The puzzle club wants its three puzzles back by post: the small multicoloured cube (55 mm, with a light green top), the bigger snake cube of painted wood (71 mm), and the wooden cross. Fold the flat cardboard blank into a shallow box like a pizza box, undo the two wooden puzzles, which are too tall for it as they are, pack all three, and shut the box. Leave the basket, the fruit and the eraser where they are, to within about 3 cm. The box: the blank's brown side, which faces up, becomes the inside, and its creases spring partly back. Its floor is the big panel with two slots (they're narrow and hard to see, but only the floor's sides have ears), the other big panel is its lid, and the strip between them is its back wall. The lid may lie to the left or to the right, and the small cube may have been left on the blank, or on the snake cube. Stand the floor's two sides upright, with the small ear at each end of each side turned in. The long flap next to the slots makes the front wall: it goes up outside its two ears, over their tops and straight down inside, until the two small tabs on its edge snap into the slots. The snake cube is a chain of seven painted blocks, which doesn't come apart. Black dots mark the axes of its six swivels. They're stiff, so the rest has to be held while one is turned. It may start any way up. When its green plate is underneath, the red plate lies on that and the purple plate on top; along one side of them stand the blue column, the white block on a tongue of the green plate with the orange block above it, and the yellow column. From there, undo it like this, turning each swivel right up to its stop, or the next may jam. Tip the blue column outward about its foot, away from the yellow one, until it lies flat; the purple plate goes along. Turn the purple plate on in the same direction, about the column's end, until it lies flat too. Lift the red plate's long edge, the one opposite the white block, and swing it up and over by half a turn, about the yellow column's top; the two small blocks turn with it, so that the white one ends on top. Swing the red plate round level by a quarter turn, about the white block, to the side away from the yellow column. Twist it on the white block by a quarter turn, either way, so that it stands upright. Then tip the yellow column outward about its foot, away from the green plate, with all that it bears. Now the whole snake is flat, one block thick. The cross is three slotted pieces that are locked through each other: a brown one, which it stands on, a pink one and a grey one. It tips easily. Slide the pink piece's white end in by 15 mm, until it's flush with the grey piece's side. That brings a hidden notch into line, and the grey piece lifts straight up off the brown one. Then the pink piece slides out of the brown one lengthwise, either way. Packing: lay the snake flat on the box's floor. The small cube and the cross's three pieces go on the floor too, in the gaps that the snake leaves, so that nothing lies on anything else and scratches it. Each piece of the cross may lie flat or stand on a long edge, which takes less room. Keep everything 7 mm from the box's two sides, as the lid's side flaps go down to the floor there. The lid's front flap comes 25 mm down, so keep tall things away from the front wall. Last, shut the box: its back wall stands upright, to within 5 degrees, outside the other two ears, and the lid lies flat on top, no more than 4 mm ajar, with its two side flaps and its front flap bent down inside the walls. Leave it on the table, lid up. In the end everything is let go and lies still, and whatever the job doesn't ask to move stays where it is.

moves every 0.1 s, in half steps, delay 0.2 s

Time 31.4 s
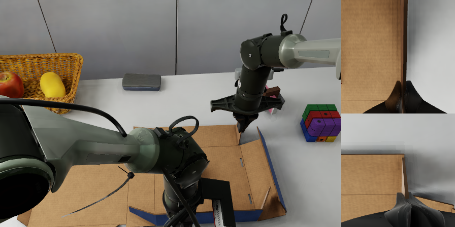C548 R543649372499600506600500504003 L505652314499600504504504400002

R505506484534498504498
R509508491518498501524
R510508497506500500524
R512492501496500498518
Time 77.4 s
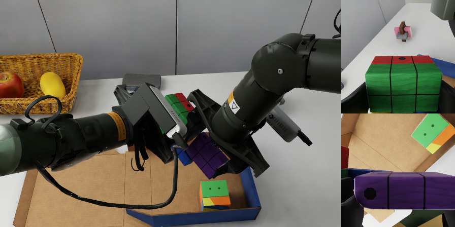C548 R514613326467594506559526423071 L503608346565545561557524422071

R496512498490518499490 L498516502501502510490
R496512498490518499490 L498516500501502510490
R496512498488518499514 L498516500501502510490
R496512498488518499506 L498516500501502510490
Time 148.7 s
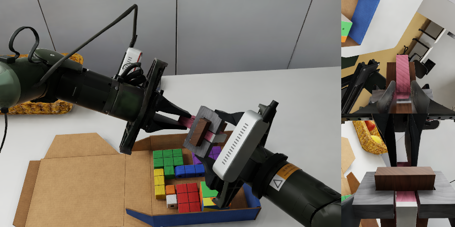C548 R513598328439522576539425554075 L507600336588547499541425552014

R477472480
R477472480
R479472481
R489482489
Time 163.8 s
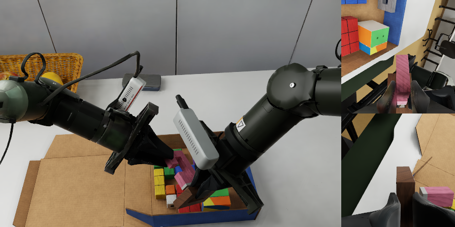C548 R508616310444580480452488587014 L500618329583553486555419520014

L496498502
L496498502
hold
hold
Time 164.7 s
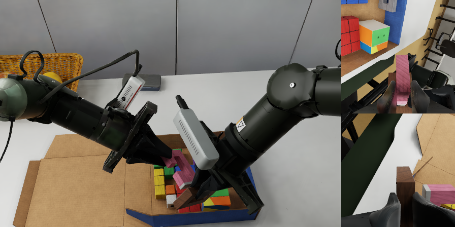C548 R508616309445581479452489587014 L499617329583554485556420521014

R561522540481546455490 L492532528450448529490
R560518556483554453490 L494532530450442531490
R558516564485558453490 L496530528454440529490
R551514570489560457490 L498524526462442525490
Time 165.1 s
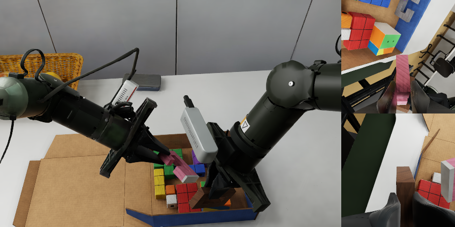C548 R516620313459589480471508595014 L497622332578562490556438555014

R545512575493560459490 L500518528466442522490
R538514581497564462490 L502514524471442518490
R534516583499566464490 L504514522471442516490
R532522586502572464490 L507518519469442516490
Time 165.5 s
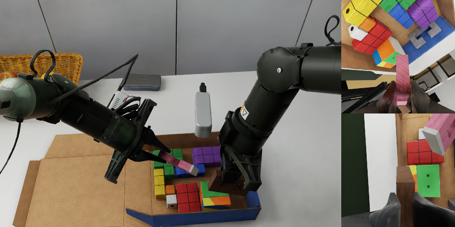C548 R523623323476596484507518598014 L496627335571571498540462583014

R528524590504576466490 L507522513467442516490
R526530592510580469490 L509530509465444514490
R524532592514582471490 L512536507463446513490
R519528577516570477490 L510536503467456512490
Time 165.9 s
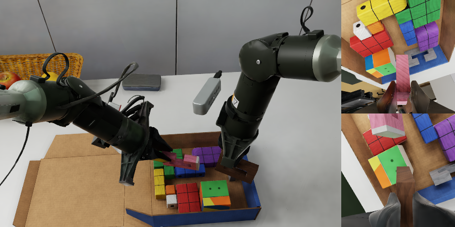C548 R527628336490599491548513587014 L497631337564577504514483598014

R512522565515556483490 L508532503473464510490
R507510545513532493490 L504520502485478507490
R504502530510516497490 L504510504496490504490
R500496522508504501490 L504502506
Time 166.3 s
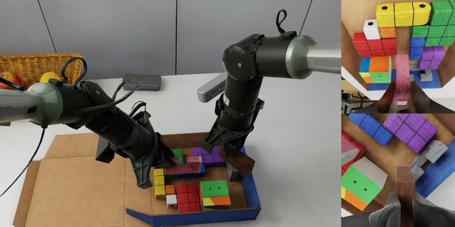C548 R530633344501600497575501566014 L498636336558581502493502600014

R499494520508502501490 L504500506
R499494520508502503490 L502500506
R499496520508502503490 L502502504
R499496516506500500490
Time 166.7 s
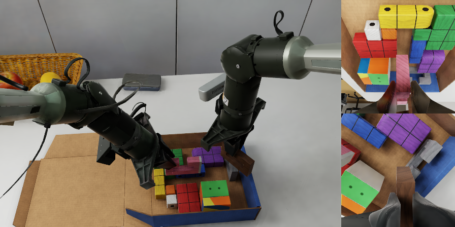C548 R530633344501600498576500565014 L499636336558582502493502600014

R499496512
R502498506
hold
hold
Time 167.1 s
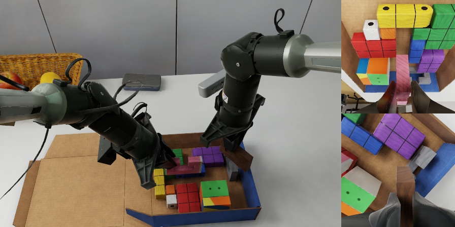C548 R530632346501600500576499565014 L499636336558582503493501600014

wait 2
R498502498 L502512500
R494504496 L504524502500498498490
R488506493498496502490 L504546504
R485508491 L506562506
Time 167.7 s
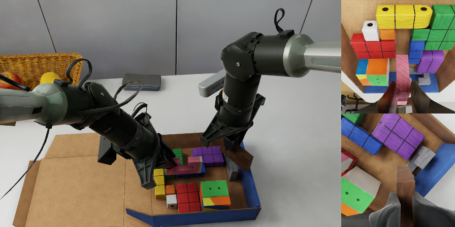C548 R530632347501600500576499564014 L499638337557582504493500600014

R481510489498494502490 L504566504
R477510484498492502490 L502562502
R475510482498492502490 L502544500
R475510482498492504490 L502530498
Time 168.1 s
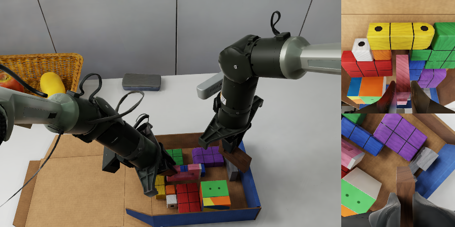C548 R529634346501600500576499565014 L499647338557582504492500600014

R481508487498494504490 L502514500
R487504489 L500506498
R491502489 L500504498500498498514
R493502487
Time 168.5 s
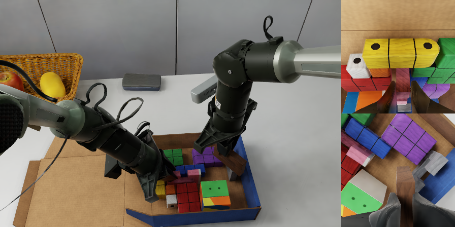C548 R526635345500600500574500567014 L499652338558582505492500600014

R493502489 L498502496498498500496
R493502489 L498502496498498500489
R495502492
R498502494
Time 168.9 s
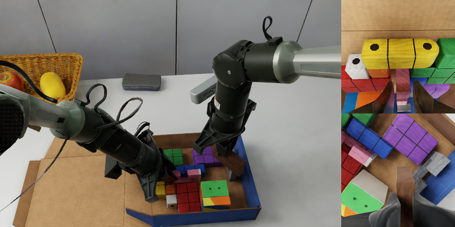C548 R526635345500600500574500568014 L499652338558581505492499600015

R500502496
hold
L502500500500500500507
L502500500500500500507
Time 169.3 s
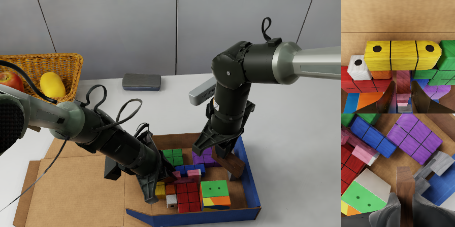C548 R525635344500600499573501568014 L499653337558581505492500600015

hold
hold
hold
hold
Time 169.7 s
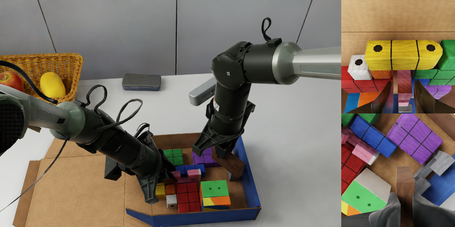C548 R525635344500600499573501568014 L499653337558581505492500600021

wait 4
R498512500 L498490502
R498524500 L496480502
R498550500 L490458499502500498510
R498568500498498500490 L486436501502502498511
R498572500 L466422504510508499505
R500568502 L445418512518514499500
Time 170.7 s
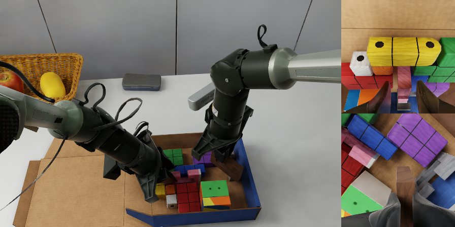C548 R525640344500600499573501568014 L499650337558582505490500600029

R500550504 L402448531537530511500
R502534504 L367484541553546522500
R502518504 L345510537560558532500
R502508504 L339514531562564536500
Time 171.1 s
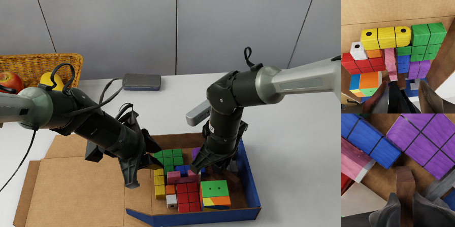C548 R525651343500600498572502569014 L486640342556582512502484599032

R504502504500502500514 L340514519559568540500
R504502504 L341512511557568544500
R504502504500502500510 L344512495553570546505
R504502502 L347512485551570550505
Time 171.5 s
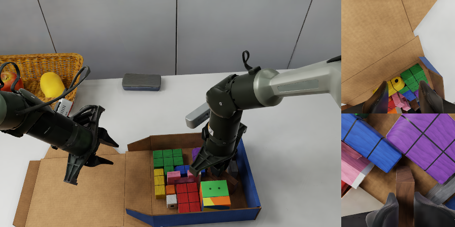C548 R524652343499600498572502569026 L460643347546586521540459582032

R502492502 L352512472545572551500
R502482502 L356512464540572553500
R502460500 L365512451534574553500
R500436502 L374512443530574552500
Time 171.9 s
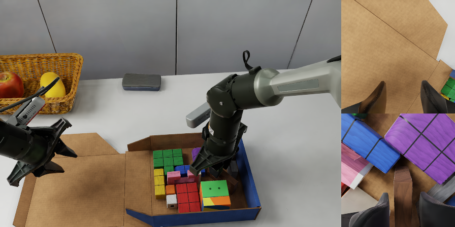C548 R525652343499600498572502569026 L439645344535589528572455554036

R485414509504496504500 L401508447523562544500
R473404516506490506500 L425504455516550535500
R431432537511470517495 L458500473508530523500
R396462551514452523495 L481498485505516512500
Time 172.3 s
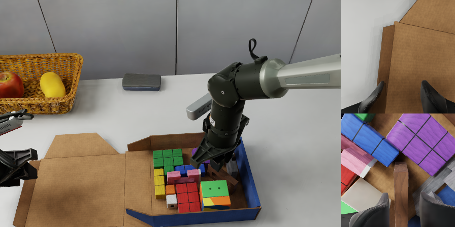C548 R524644344499600499572502569026 L420647336523592532594470517036

R370486559520440527491 L492496493504508506500
R361502561524438530493 L494496496502504504500
R360502558528438530491 L494494498
R360498556532438530494 L494494498
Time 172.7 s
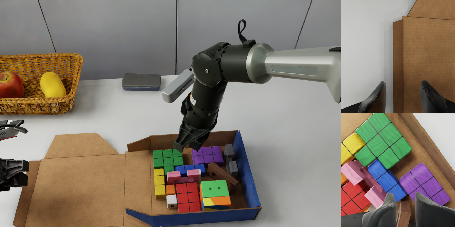C548 R506639354484599505548503587016 L417648334521593532597476507036

R362494553534440528494 L494496498
R364492549536442527500 L496498498
R389490536533452520494
R412490526527464516500
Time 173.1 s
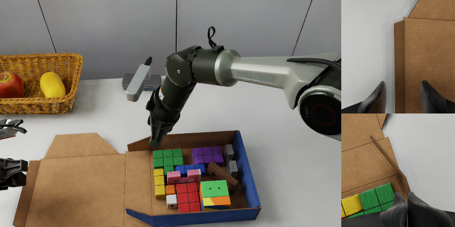C548 R487641362468594512521494598005 L416647334520592532597477507036

R447488514515478511500
R472486506510490507500
R484486503504496504500
R488486501
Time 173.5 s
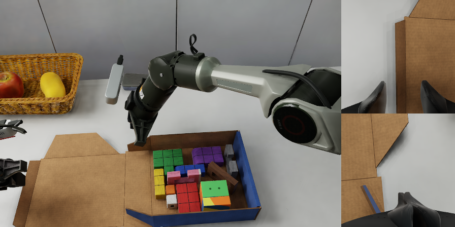C548 R475642366459590516502483599000 L416647334520593532597477507036

R490486501
R490488499
R492490499
R494492500
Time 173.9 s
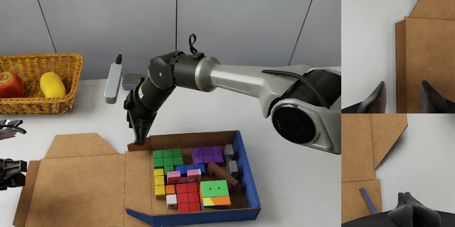C548 R474641367458589516502483598000 L416647334520593532597477507036

R496494500
R498494500
hold
hold
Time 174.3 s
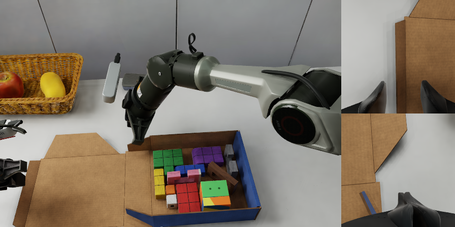C548 R473640367457589517501482598000 L416647334520593532597477507036

hold
R500508500 L504510502
R500518500 L506518506
R500540502 L509538509498500498500
R500562500 L509556511496500498500
R504568498 L509556509
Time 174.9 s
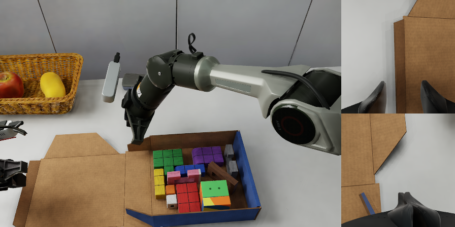C548 R473641367456588517502481598000 L417649334521592532597476505036

R506562496 L506548506496498502500
R506540498 L504530504
R506522500 L502518502
R509516485 L502510500
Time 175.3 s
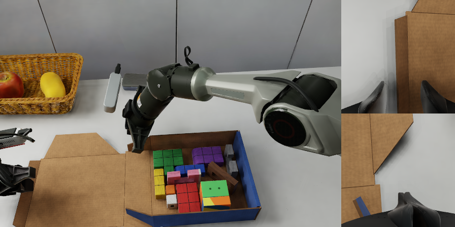C548 R473648367457588517501482598000 L417655335521593531597476505036

R512516469 L502510500
R507512454 L508510499497498508483
R499500452 L512512499497498516483
R510498445 L514508501498496522473
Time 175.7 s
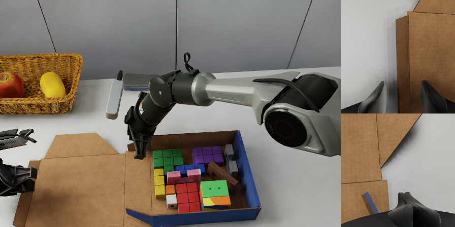C548 R474651363457589516501482598000 L418656335520593530597478505028

R527504436 L512500505502494524480
R525506456 L512498503501498516492
R515504479 L506502498499498508493
R502482494 L504504496498498502494
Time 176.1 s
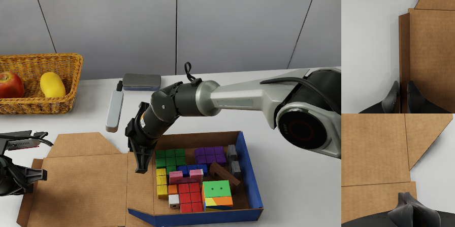C548 R476651354457589517500482598000 L419657336508595531599490506007

R498462498 L502504496498498500494
R492442475496500500500 L500502496496498500518
R485430455496498502500 L498500496494498500518
R488450415492496501500 L496454502498498498533
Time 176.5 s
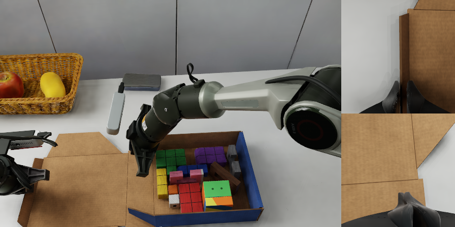C548 R475647352457589516501483599000 L420657336507595531599491506011

R492476385488494499500 L495406510504498496522
R505502368482492497500 L500404526499476482518
R509510364482494497500 L501428536490452469509
R517506369482496497500 L512462553477428454507
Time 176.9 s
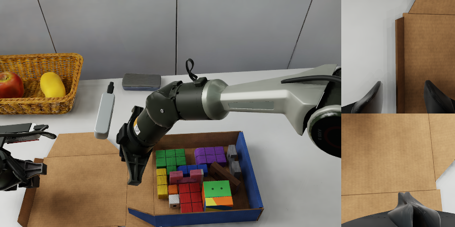C548 R473640336456589509496488599000 L420647337509595530599488509048

R521502373484496499500 L521482566468414446500
R521512393486498499500 L527498570458408441506
R522522413490500497500 L533502568454408441500
R515540451494502498500 L539504567450410442505
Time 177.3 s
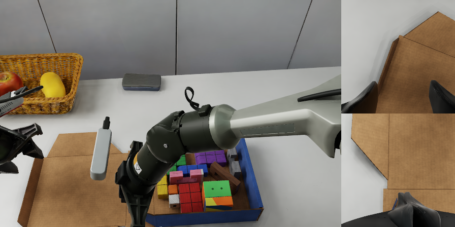C548 R476641314457590499492497600000 L422643347523595522578468553057

R510554477 L544504565446410444500
R504552496 L544504561439412448505
R508552501 L544504557435416451500
R510538499 L537502543445432462500
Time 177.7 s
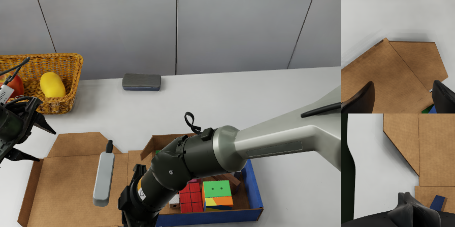C548 R476645308457590497493500600000 L427645356540591512537472588063

R510524499 L532500530454448471500
R511516517 L521498517475472482500
R512514531 L511496511489486491500
R509514543 L507496509496496496500
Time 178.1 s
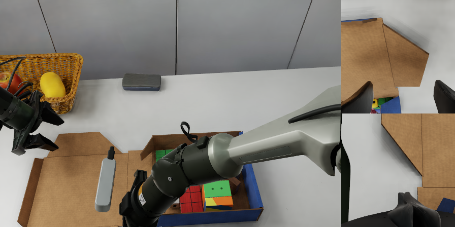C548 R476649307456590497493500600000 L432646362555584503496499600065

R507512549 L505494508
R514512553 L506496506
R524512556 L504496504
R523512540 L504496504
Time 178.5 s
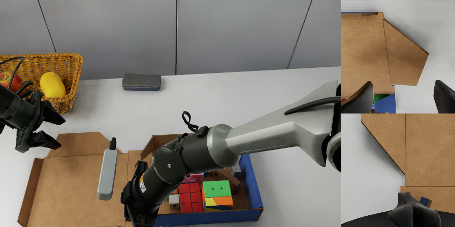C548 R476649314456590498493499600000 L432646363555583503494501600065

R519512521 L502498502
R508494505
R500474498
R477456488500498504514
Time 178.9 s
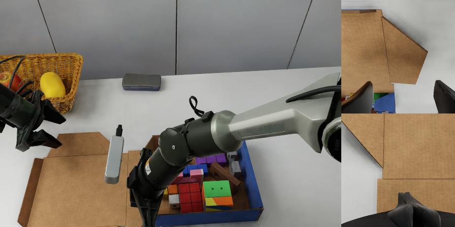C548 R478649320456590498493499600000 L433646363556583503494501600065

R451444481501498512511
R418464462504496522529
R395488449506496526523
R388508442508498529534
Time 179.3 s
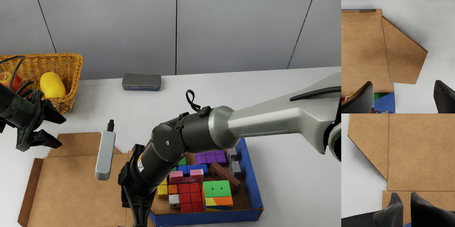C548 R471642318451587498492498600023 L433646363556583503494501600065

R392524440510500527524
R417524454509502521522
R440520468509504517512
R467512486505504508505
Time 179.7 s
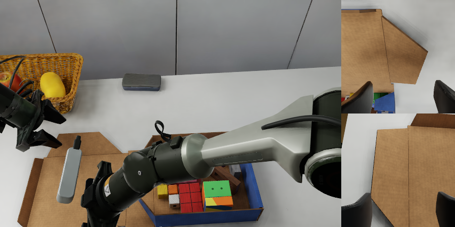C548 R453643307438579500491492599062 L433646363556583503494501600065

R486508499504502504500
R496506504
R500508506
R502508506
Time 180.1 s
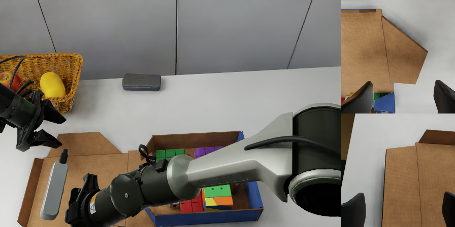C548 R449644305435576503492490599067 L433646363556583503494501600065

R502508506
R502506506
R502504504
R500502504
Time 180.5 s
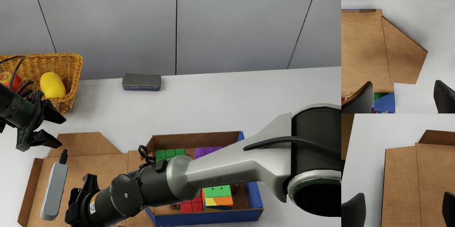C548 R449644305435576503492490599067 L433646363556583503494501600065

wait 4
R502524502 L504522504
R504548506500500498500 L510546507500502498500
R507568511500502496500 L511564509
R513578515501504492500 L511572509
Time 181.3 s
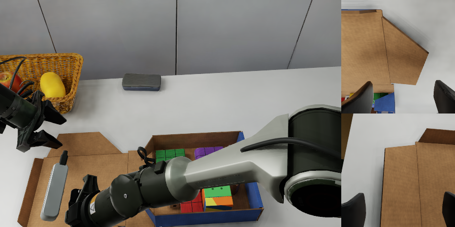C548 R449647305435576503492489599067 L433648363557582502494502600065

R509552511 L508552505
R506524504 L509542493
R499502510 L508532476492500497500
R499496516500500504500 L508526466492500497500
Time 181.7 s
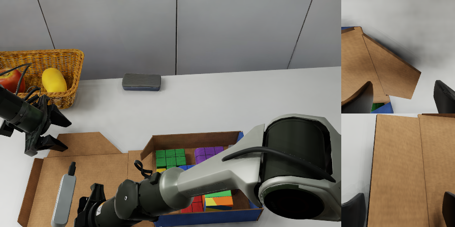C548 R450658307438578504494489599067 L434654366556583505495497600065

R499498514 L509508463492500497494
R502500506 L502482472498500500494
R502502504 L502470470500502500485
R504502504 L504466464498502500487
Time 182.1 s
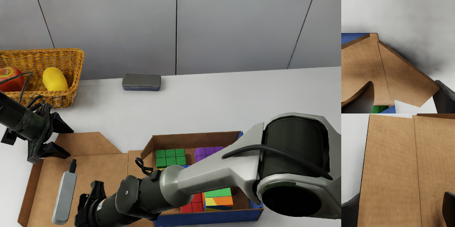C548 R450657308437577505493488599067 L435656363558582503494500600062

R504502504 L505472462496504500474
R504500506 L505480462494504498479
R504500506 L502494464512504499462
R504502506 L502506468530504502471
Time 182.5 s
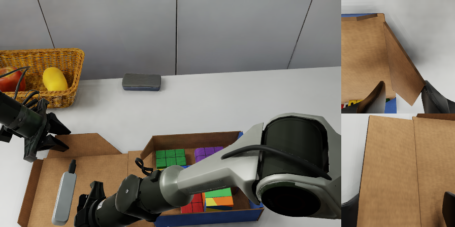C548 R450657308436577504493489599067 L435651361557582505494498600033

R504500504 L499508480528504504487
L494506496518502505500
R502486506500500500492 L494504498506502504500
R501472514500498502492 L494504498
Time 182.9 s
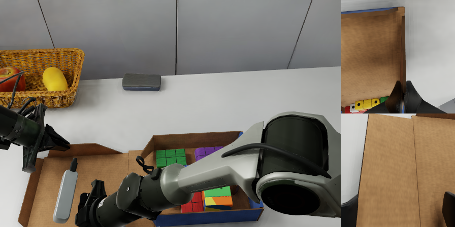C548 R450657309436577504494489599068 L437650356558580514495487599002

R500464522500500504484 L494504498
R498458532502500504487 L494504498
R498462534496500504474 L494504498
R496468532488502503479 L494504498
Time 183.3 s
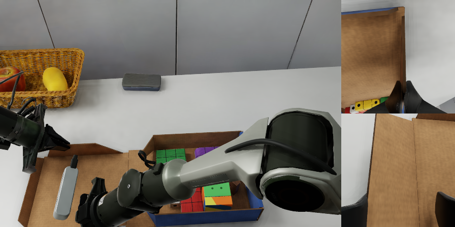C548 R450655309436577502493491599052 L437650357558580514495486599002

R495480520468500502462 L494504498
R493490508450500501471 L496504498
R494496500460498499487 L496502498
R496496502480498501500
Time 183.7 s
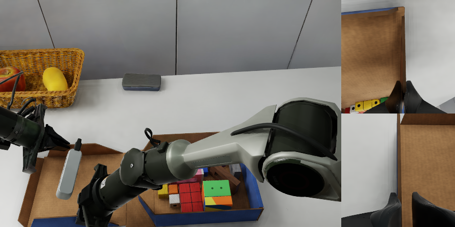C548 R451652314436577494494503600008 L437650357558580514495486599003

R494496498 L498502498500500500518
R494496498 L498502498500500500518
R494496498 L490486497500500500515
R494496496 L484466499500498496505
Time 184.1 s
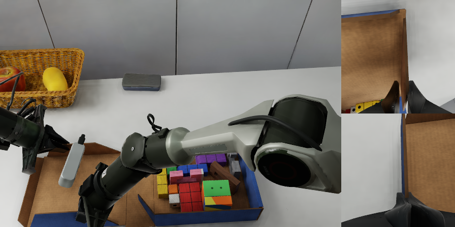C548 R450652315436575485495515599003 L435652356556582514496485599018

R496496496 L465444484501496492506
R496496496 L450424472499494488500
R496498496 L442448444493488479494
R496498496 L441482420490482473492
